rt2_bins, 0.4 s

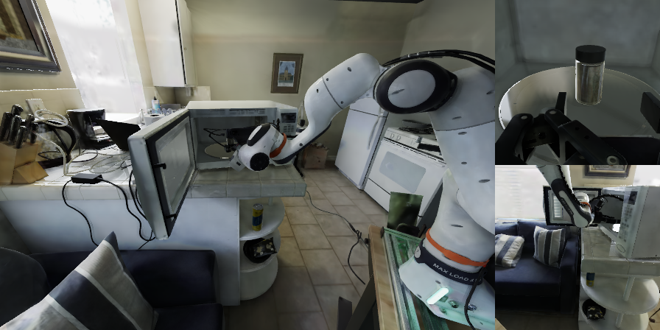R 808 -140 699, 73 -67 -14, -68 -73 0, 74. Camera 323 587 982, 45 -79 -41, -86 -50 2

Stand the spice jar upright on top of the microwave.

0 128 128 128 128 128 128 38
